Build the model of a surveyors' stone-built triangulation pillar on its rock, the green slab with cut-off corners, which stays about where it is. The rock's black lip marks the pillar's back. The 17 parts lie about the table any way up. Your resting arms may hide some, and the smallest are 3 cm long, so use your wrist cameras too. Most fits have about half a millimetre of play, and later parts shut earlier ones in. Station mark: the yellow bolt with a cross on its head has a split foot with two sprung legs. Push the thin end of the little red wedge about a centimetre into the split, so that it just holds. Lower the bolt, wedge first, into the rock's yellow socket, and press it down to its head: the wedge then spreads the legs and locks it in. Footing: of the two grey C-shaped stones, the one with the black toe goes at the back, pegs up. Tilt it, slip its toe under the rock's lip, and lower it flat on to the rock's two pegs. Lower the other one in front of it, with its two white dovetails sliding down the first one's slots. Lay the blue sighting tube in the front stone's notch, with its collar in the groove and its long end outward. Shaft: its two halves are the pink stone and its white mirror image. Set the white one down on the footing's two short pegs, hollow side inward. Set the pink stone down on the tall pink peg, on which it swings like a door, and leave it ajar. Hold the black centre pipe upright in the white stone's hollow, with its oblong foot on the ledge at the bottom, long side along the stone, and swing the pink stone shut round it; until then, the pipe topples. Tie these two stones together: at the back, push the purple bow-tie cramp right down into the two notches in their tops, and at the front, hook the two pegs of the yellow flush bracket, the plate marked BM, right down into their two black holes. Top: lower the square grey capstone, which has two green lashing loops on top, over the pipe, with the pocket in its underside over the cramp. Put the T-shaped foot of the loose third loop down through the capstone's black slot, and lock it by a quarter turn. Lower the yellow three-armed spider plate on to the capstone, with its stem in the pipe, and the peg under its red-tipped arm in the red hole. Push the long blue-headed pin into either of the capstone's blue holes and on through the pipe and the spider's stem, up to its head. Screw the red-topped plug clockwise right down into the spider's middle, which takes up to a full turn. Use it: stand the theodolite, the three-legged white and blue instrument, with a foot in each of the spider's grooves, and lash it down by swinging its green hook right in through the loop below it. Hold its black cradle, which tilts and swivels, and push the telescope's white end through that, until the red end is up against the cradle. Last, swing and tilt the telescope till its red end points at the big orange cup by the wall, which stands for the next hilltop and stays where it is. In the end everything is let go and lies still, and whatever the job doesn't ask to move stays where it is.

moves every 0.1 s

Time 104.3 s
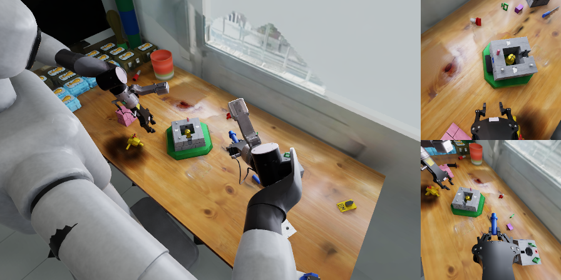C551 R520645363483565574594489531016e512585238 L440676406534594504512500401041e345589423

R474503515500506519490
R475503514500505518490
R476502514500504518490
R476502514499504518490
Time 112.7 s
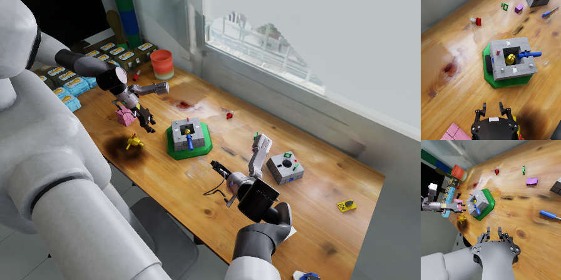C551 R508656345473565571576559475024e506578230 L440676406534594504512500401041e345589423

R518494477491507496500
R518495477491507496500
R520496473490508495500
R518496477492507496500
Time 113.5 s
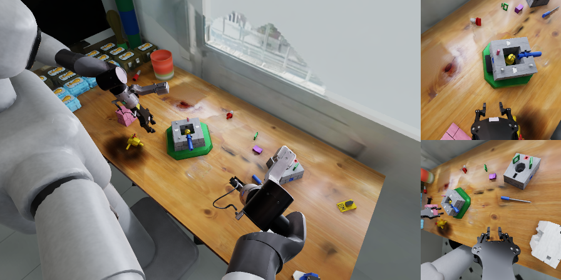C551 R524654325495584554573540445024e498563224 L440676406534594504512500401041e345589423

R519501472489508496500
R518499477491507496500
R518500477491507496500
R520501473490509496500
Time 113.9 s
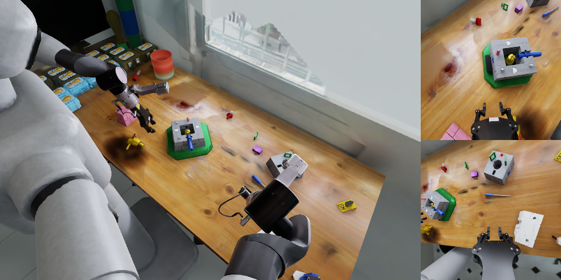C551 R531655315506591541568527432024e496559223 L440676406534594504512500401041e345589423

R517501477492507496500
R518502476491507496500
R519502475490508496500
R518502477491507496500
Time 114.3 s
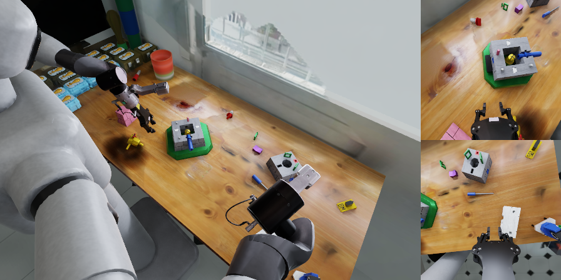C551 R538656305515595528561513422024e495557223 L440676406534594504512500401041e345589423

R510501488496504498500
R508502490497503499500
R509502488496504498500e500507498
R509502488495504498500e501508497
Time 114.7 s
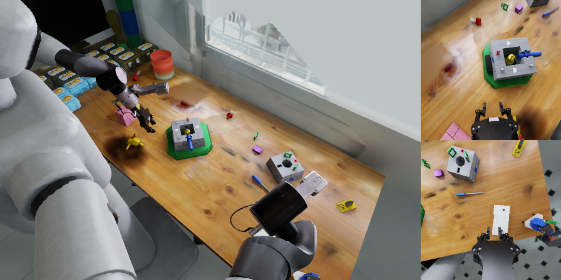C551 R542657299519596520558506418024e495558223 L440676406534594504512500401041e345589423

R507502493497503499500
R506502494
R505501494498502499500
R504502494498502499500
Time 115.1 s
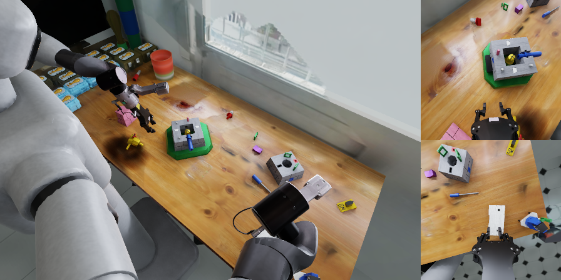C551 R544657297520597517555503417024e496559223 L440676406534594504512500401041e345589423

R505502495498502499500
R505502495498502499500
R504501497
R502500499
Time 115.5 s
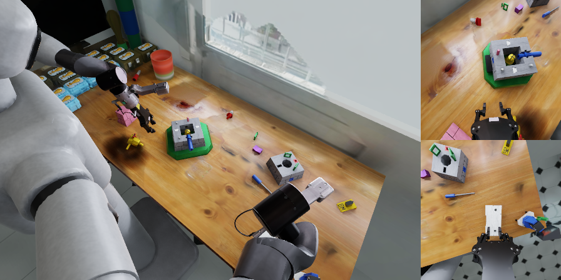C551 R545658295522597514554500416024e496559223 L440676406534594504512500401041e345589423

hold
Re500505498
Re500505498
hold
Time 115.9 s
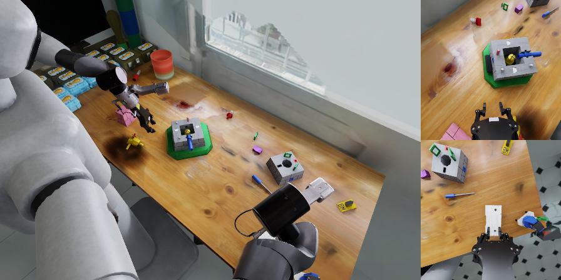C551 R545658295522597514554500416024e496560223 L440676406534594504512500401041e345589423

hold
hold
hold
R502503500500501500540
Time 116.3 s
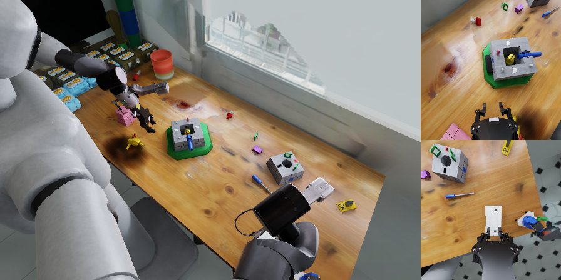C551 R545658295522597514553500415030e496561223 L440676406534594504512500401041e345589423

R502505500500501500540
R502507501500500500534
R502507501500500500515
R501507501500501500505
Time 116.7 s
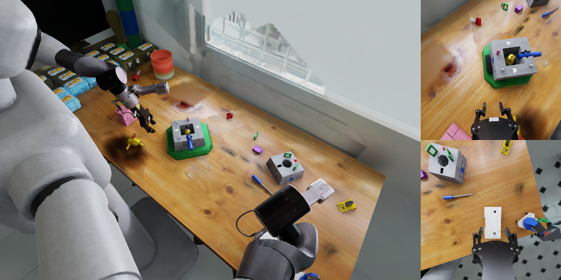C551 R546660295522597514553500415068e497562223 L440676406534594504512500401041e345589423

R501507501
R501508501
R501507501
R501507501
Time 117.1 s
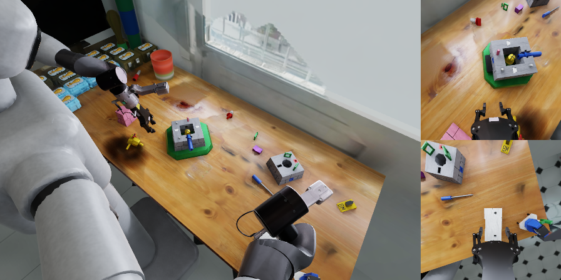C551 R547663296522597514553500415069e499564224 L440676406534594504512500401041e345589423

R501507500
R501507500
R501507501
R501507502
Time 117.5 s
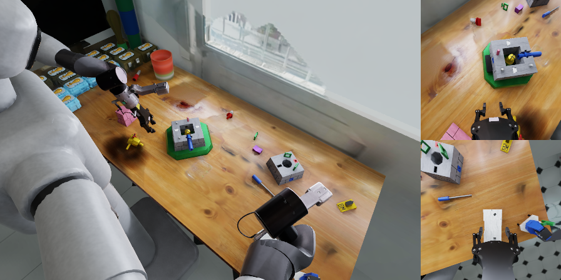C551 R548666296523597513552499415069e500565225 L440676406534594504512500401041e345589423

R500507502
R500507501
R501508501
R501507501
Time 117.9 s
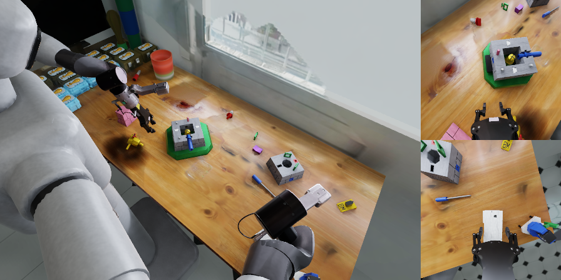C551 R548668296523597513552499415069e501567225 L440676406534594504512500401041e345589423

R500507502
R501507502
R501507501
R501507501
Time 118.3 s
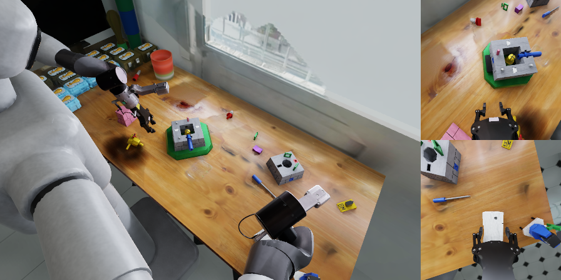C551 R549671297523597513552499415069e502569226 L440676406534594504512500401041e345589423

R500507501
R500507501
R500504501
R500502501
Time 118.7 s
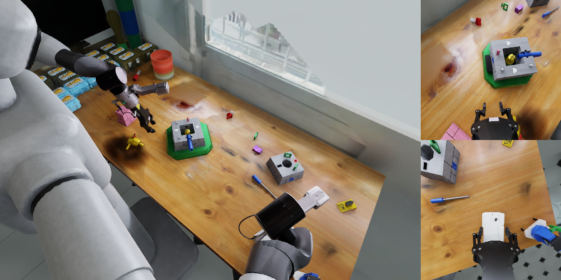C551 R549673297522597513552500415069e503570226 L440676406534594504512500401041e345589423

hold
hold
hold
R499500500500500500460
R499500500500500500460
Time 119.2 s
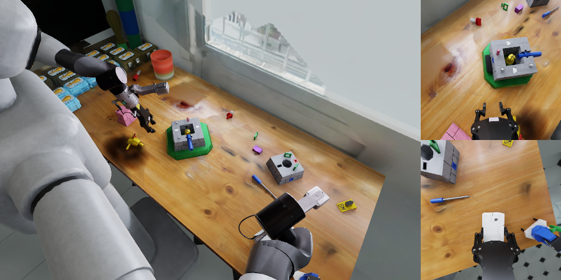C551 R549673297522597513552500415056e503570226 L440676406534594504512500401041e345589423

R500500500500500500460
R500500500500500500460
R500500500500500500460
R500500500500500500460
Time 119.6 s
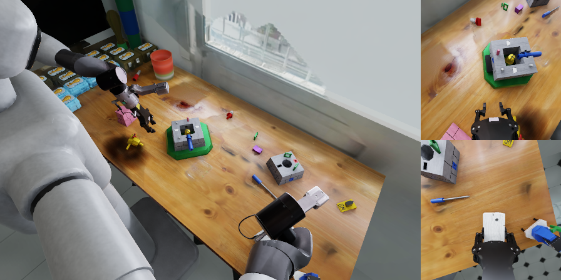C551 R549673297522597513552500415054e502570226 L440676406534594504512500401041e345589422

hold
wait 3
R499485500 L500495498499501495530
R499470499 L501490497498501490530
R502460501 L499489497498500488520
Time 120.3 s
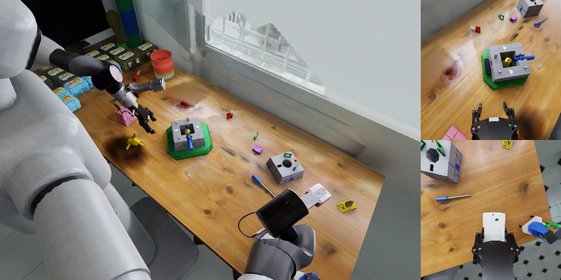C551 R548666296521597513552500415054e501567225 L442673406544590503510498401067e340588420

R493467510505497503490 L499488496498501486505
R483475520509495508490 L499487494497502485500
R486484515507497507490 L497491495497501490500
R486486516507497507490 L497492496498501490500
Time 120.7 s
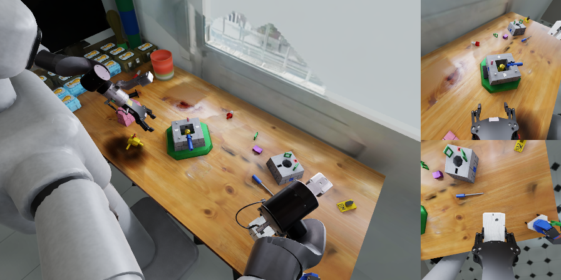C551 R542658302510597522556513418054e498564224 L443668404560580499507493400070e330585415

R480485521510495510490 L500488495498503485500
R485487517508496507490 L497493496498502490500
R486488516508497507490 L497494497498502490500
R479486521510496510490 L501488494499504486500
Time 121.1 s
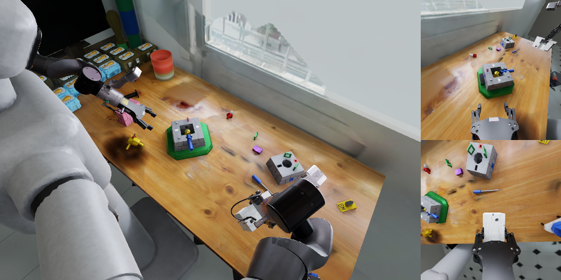C551 R534653309496594534558530424054e498564223 L444663402574567494500491400070e324584410

R484490516507497508490 L497494498499502491500
R484491516507497508490 L497495498499502490500
R478488522510496511490e504499503 L499490497499504486500
R483490517508497508490e503497503 L497495498499502491500
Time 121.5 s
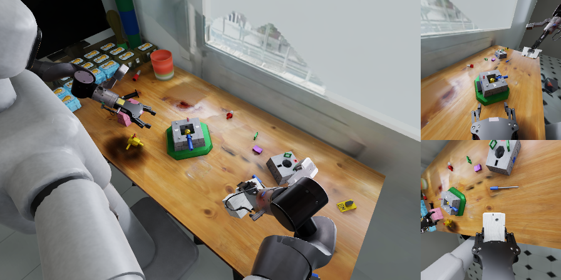C551 R526649317482588544556546432054e499565224 L444658400584553489493490401070e320582408

R483493515507498508490 L498495499501503491500
R478490520509497512490 L500490497501505486500
R483492516507497509490 L498496499500503491500
R484492517508498509490 L497497499501504491500
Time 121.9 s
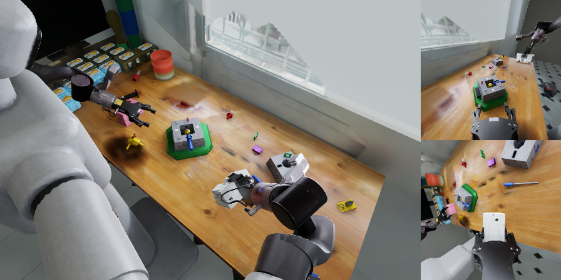C551 R518647323469580552552560439054e501567225 L444654399591538485486494401070e320582407

R477489521510497512490 L500490496502506486500
R482492516507498509490 L499496497501504491500
R483493517507498509490 L499496496502505492500
R478490521510497512490 L500490495504507487500
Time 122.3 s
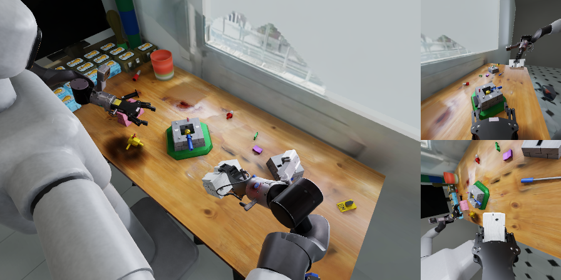C551 R510643330456567559544574448054e503571227 L445650397595523478477501403070e321584409

R482493516508498509490e506505505 L500495498503505491500
R483494516507499509490 L500496497503505492500
R476492520509498513490 L500490495505507488500
R481493516507498510490 L500495497503505492500
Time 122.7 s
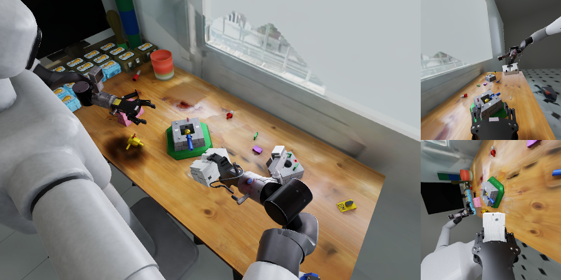C551 R502641337445553565533585459054e506576229 L445646396595510471470510405070e324586411

R482494515507498509490 L500496497504505492500
R477492521509498513490 L500491495506508488500
R481494516507498510490 L500495497504505492500
R482494516507499510490 L501495498506505492500
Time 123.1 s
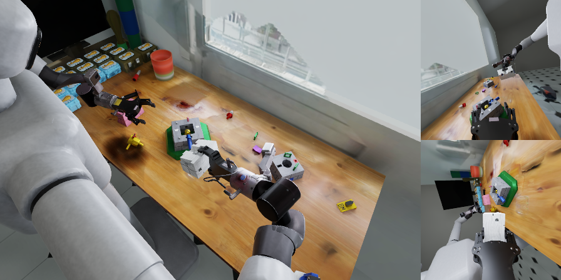C551 R495638344437538568522592468054e508583232 L445643394593500463464521409070e327588413

R478492520509499513490 L501490496509507489500
R481494515507498510490 L502493499506505493500e503509501
R482495516507499510490 L502493498507505493500e502509500
R478492521509499514490 L501491496510507490500
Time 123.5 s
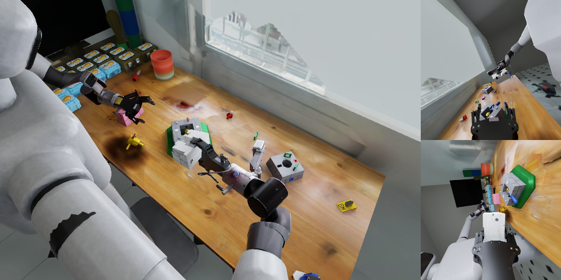C551 R487636351432521570507597479054e510591235 L445640392588493454459537416070e329591414

R481495515506499510490 L501493498506505493500
R482496515506499510490 L502493499507505494500
R478493521509500514490 L501490496511507491500
R481495515507499511490 L503492499508504493500
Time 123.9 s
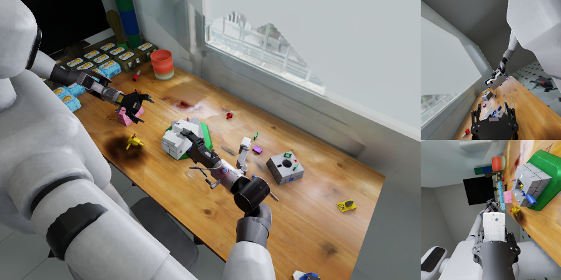C551 R479635357429503570492599488054e510601240 L446637390583490445457551425070e332593415

R482496515506499510490 L503493500509504494500
R478494521509500514490 L501491497513506493500
R481495515506500511490 L502491499509504495500
R482496515506500511490 L502491499509504495500
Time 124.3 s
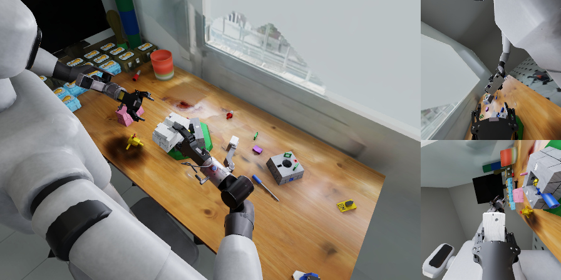C551 R472633364430486570477597497054e509611246 L446634389578492438456564436070e333593416

R479495520509500514490 L501490496514506494500
R482496514506499511490 L502491499509504495500
R485498513505500509490e495518516 L502491499508503496500e498502498
R485498516506501510490e493521519 L501494497511504497500e496501498
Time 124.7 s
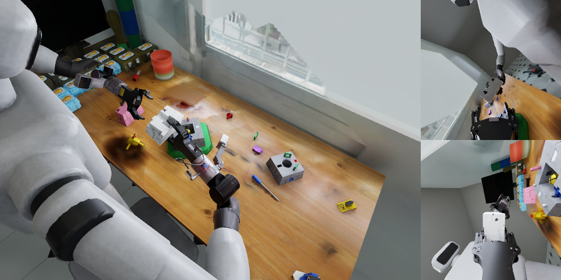C551 R465633370433469568463593505054e506621252 L447631388574498432457575450070e333592416

R480498516506500511490 L502493497511503497500
R490497509504500507490 L501492497513503497500
R497498503 L501490496517505497500
R501498500 L502489496519505497500
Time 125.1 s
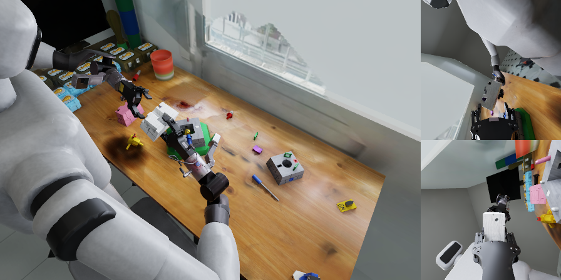C551 R461633373436462567456589509054e503626256 L447629386569510429457585470070e331591415

R500497500 L502489496518504497500
R500497500 L501492498511502498500
R500497500e505495502 L501493498510502500500
R500497500e506495502 L501495498513502501500
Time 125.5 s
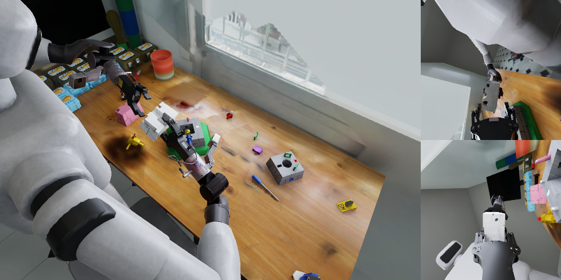C551 R461633373436462567456589509054e504626257 L447627384566523429456589488070e330588415

R501497500 L501492498512502500500
R501497500 L501494497513502500500
R501497500 L501494497515502500500
R501497500 L501494497512502500500
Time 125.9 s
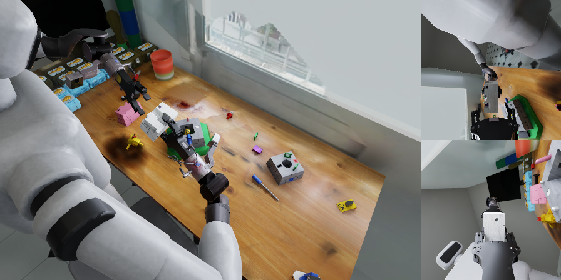C551 R461633373436462567456589509054e504625257 L448625383564536432456589506070e329586415

R501497500 L501496499506501500500
R501497501 L500498500
R500497501
hold
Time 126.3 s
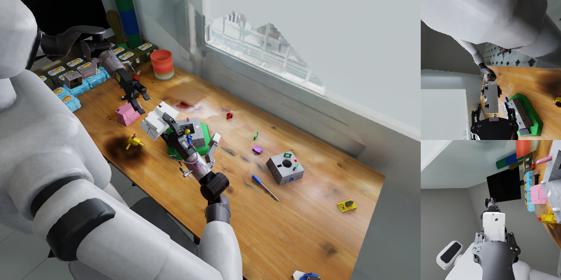C551 R461632373436461566456589509054e504625257 L448624383563539433456589509070e329586415

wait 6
L502501499
L505502497
L506503495
L506502494
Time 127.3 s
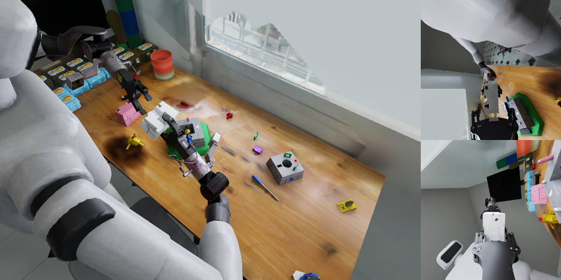C551 R461632373436461566456589509054e504625257 L450625382564539434456589510070e330586415

L505503494
L504503494
L504504493
L504504494
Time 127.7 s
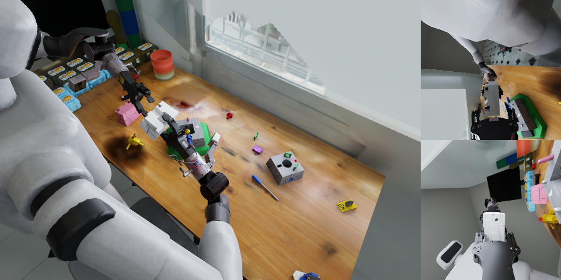C551 R461632373436461566456589509054e504625257 L451625381564539434456589510070e332587416

L504504494
L504504494
L503503493
L503503493
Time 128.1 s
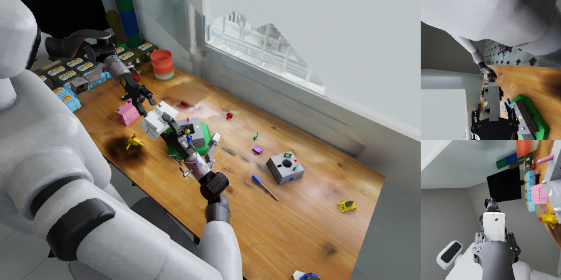C551 R461632373436461566456589509054e504625257 L453626379564539434456589510070e333588417

L504504493
L504504494
L504504494
L504504494
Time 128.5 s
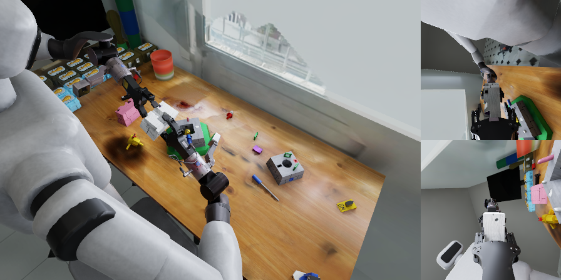C551 R461632373436461566456589509054e504625257 L455627377564539434456589510070e335589418

L503504494
L503504493
L504504493
L504503493
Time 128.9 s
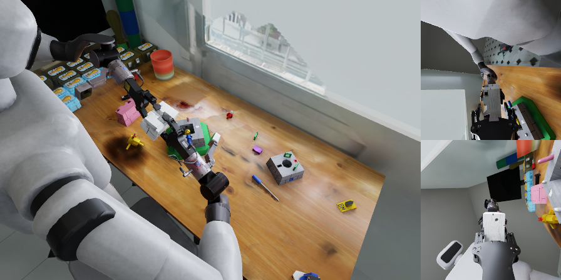C551 R461632373436461566456589509054e504625257 L456628376564539434456589510070e336590418

L502502496
L500502497
L500502498
L500501498
L500501498
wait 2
L499501498
L499501498
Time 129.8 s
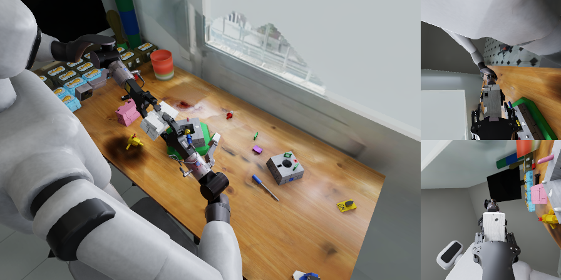C551 R461632373436461566456589509054e504625257 L457629375564539433456589510070e336590418

hold
hold
L500501500500500500460
L500501500500500500460
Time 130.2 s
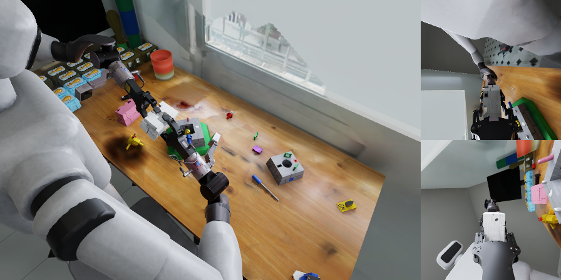C551 R461632373436461566455589509054e504625257 L457629375564539433456589510053e336590418

L500501500500500500460
L500500500500500500460
L500500500500500500460
L500500500500500500460
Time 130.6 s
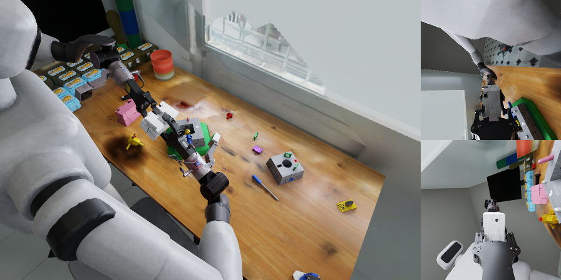C551 R461632373436461566455589509054e504625257 L456629375564539434456589510047e336590418

hold
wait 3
R500501499500500500514
R500501500500500500508
R500501500500500500507
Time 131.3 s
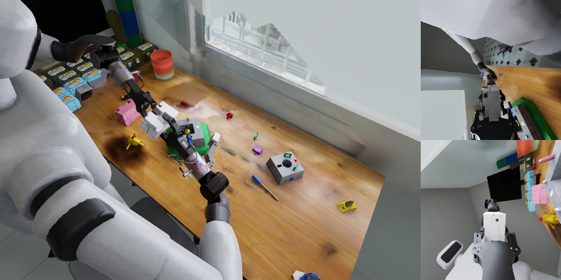C551 R461632373436461566455589510062e504625257 L456629375564539433456589510047e336590418

hold
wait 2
R511507490
R520513480
R518513484
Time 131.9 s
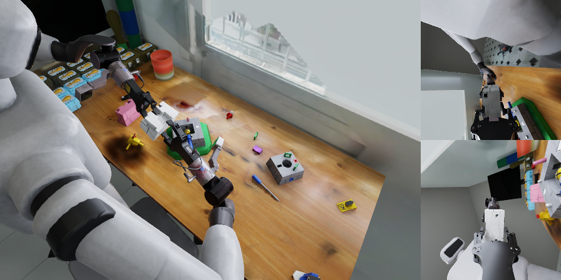C551 R465634368436460566455589510062e505623255 L456629375564539433456589510047e336590418

R519507483
R523503477
R520505484
R519505485e507487494 L503500504501497507490
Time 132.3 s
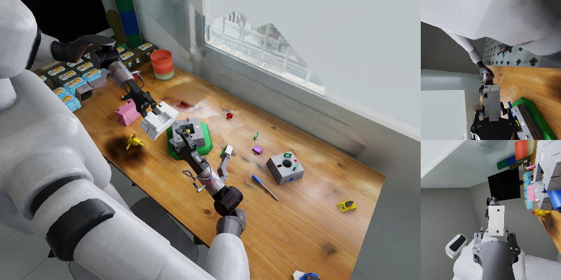C551 R472635361436460566455589510062e506620251 L457630375563541434453588510047e337590419

R523505479e507485493 L506501507503494513490
R520506483 L506498504503496509490
R509504494 L506499504503496509490
L507502507503493514490
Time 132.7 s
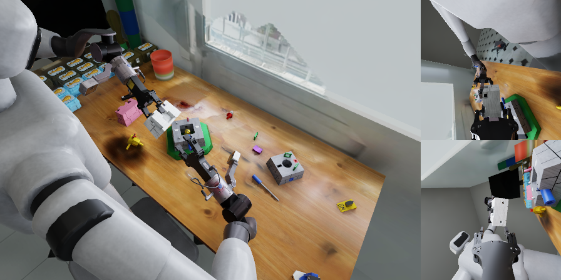C551 R478637356436461566455589510062e507617250 L459631378560554442437578508047e340589420

L509501508504492515490
L509501507504493515490
L509501508504493515490
L510502510504493515490
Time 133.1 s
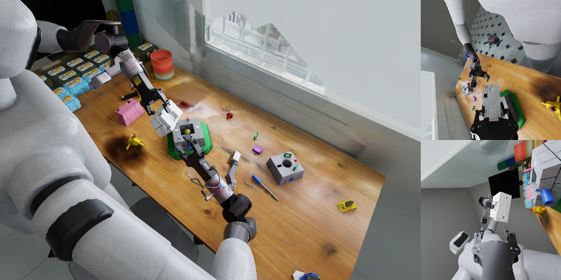C551 R478637356436461566455589510062e507617250 L461633382552570451420560503047e349587424

L510502510504493516490
L510503509504492516490
L511504509504492515490
Re504495501 L510505509504492516490
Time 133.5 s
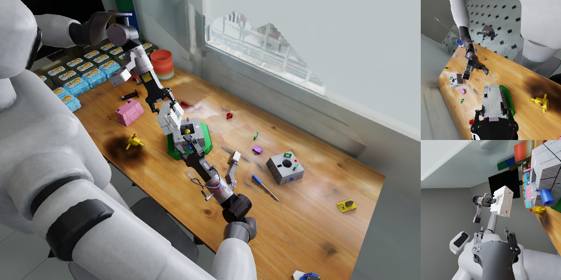C551 R478637356436461566455589510062e507617250 L465635386538584461408540495047e361584427

Re504495501 L509505510504492516490
L510505510504493516490
L510506510504493516490e538476499
L510506510504492516490e538472497
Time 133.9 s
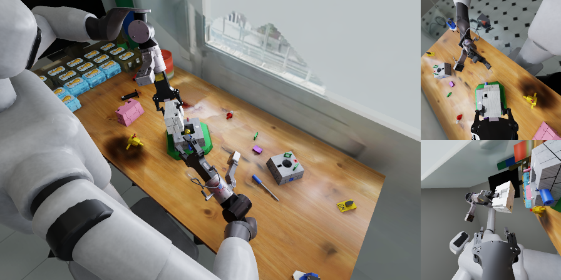C551 R478637356436461566455589509062e508616250 L468638389521592468402517486047e376579427

L509507513506492517490
L509508511505492517490
L506513506503495510490
L504516503501498503490e510489496
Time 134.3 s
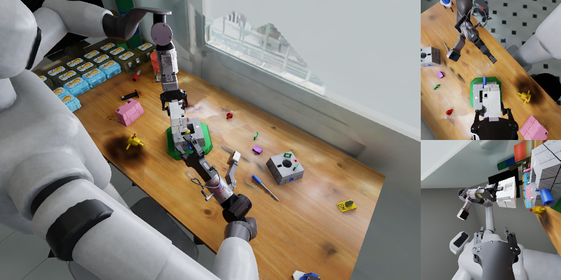C551 R478637356436461566455589509062e508616250 L470642392507596474403501478047e388573425

L500516502e504487498
L499512504
L500509503
L501508501
